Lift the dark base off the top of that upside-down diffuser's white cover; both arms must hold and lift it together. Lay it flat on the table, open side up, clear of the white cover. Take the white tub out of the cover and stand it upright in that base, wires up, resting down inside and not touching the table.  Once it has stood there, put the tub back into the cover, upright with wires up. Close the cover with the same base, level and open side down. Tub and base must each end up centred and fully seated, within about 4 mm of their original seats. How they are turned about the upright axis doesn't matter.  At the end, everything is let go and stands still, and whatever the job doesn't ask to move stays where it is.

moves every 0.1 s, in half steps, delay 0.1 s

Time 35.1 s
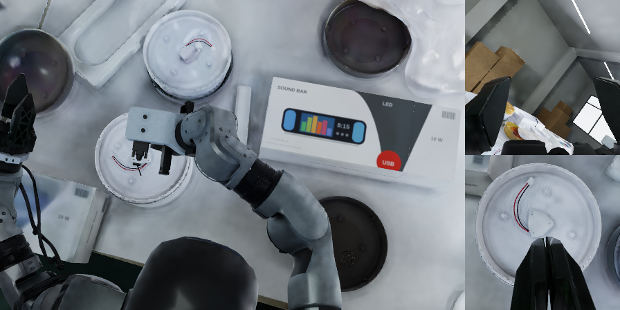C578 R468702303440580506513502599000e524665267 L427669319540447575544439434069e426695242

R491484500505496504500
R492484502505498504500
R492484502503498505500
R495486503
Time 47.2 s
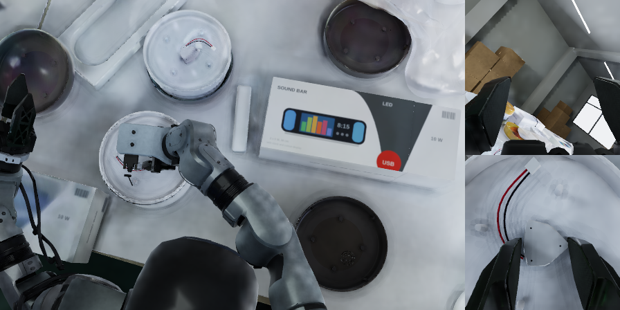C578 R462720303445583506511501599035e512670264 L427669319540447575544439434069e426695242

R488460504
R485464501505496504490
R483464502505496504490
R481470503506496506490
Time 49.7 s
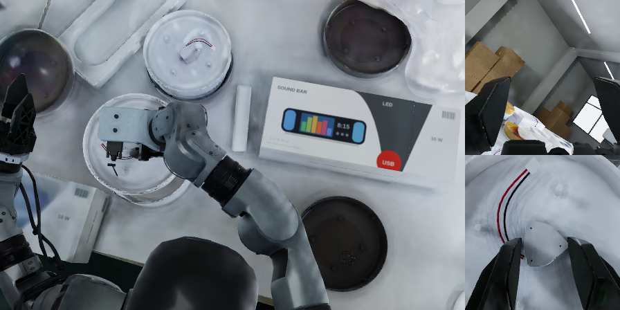C578 R461699304445584506509498600035e515660267 L427669319540447575544439434069e426695242

R551484468
R546490464500500500490
R560496468500504500490
R562498468
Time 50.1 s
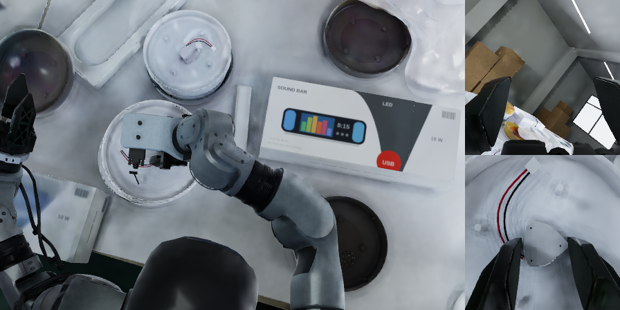C578 R471696300445584507512499599035e526662268 L427669319540447575544439434069e426695242

R565498469500506500490
R562498464501504502490
R565498469501508502490
R565496469501506502490
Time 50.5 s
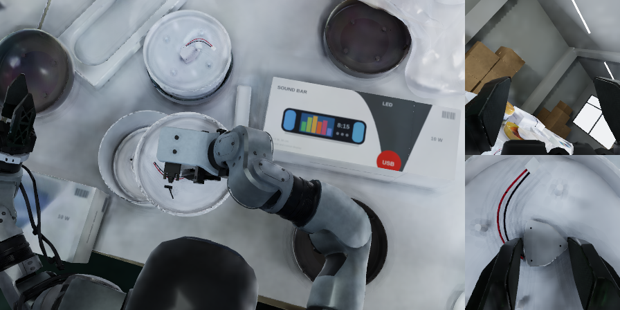C578 R484697294447584509516499599035e539665265 L427669319540447575544439434069e426695242

R568496470501506502490
R567496473501508502490
R563496470500506504490
R565496469500506504490
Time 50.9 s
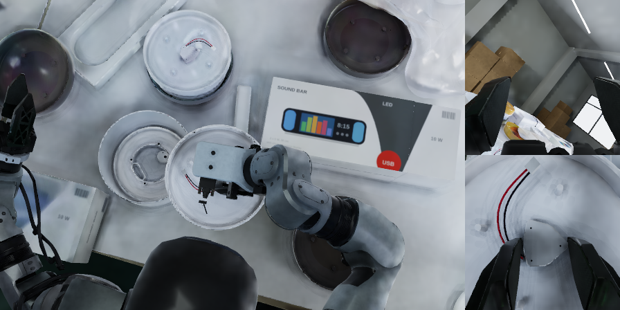C578 R496697289447584511520499598035e550667259 L427669319540447575544439434069e426695242

R562496471
R563494473503506501490
R566496471503506501490
R567498473501506502490
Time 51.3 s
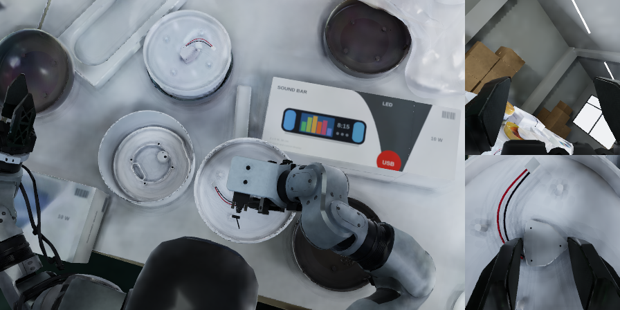C578 R508698284447584513523500597035e560668249 L427669319540447575544439434069e426695242

R564496472502504504490
R568496474502506504490
R565494476503506501490
R565494476503504501490
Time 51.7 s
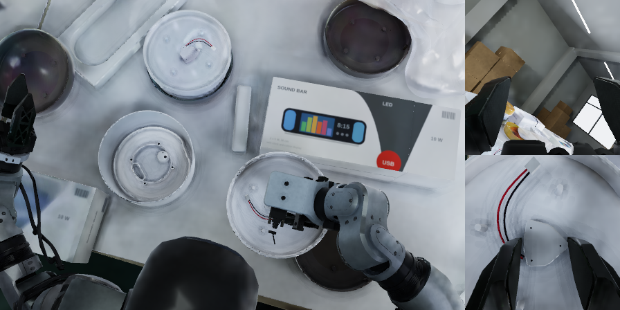C578 R521698278448584515528500596035e567667236 L427669319540447575544439434069e426695242

R570494474505506502490
R569494476503506501490
R569496481505506502490
R572504481505506502490
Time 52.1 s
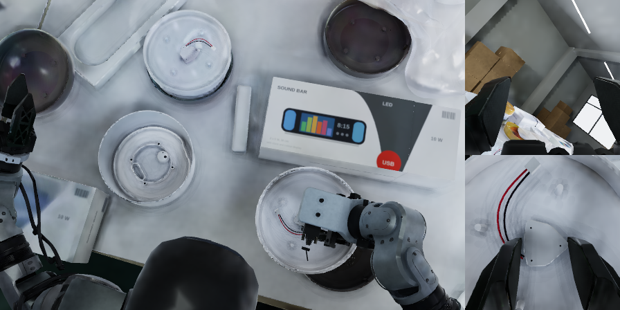C578 R532699272448584516530501595035e570664223 L427669319540447575544439434069e426695242

R563508482504506500490
R556516490508504498490
R552530490505504497490
R543530491503504496490e497490479
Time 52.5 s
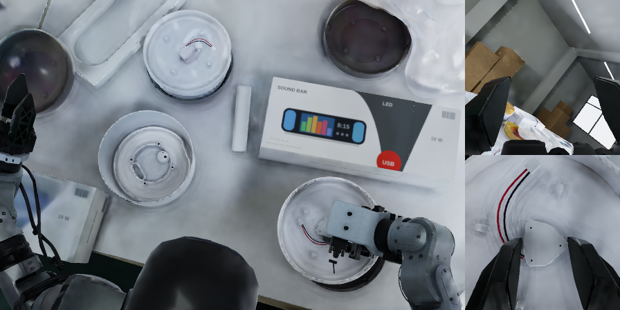C578 R541702268446582518532501595035e570663215 L427669319540447575544439434069e426695242

R537528493503504496490e500490487
R529530491
R527534487
R527530490498504496490
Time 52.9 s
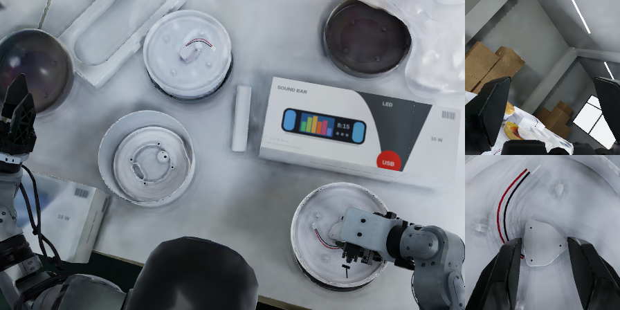C578 R546707267447582520533499594035e570663212 L427669319540447575544439434069e426695242

R522522490496504497490
R518518490496504497490
R518518490
R517518489
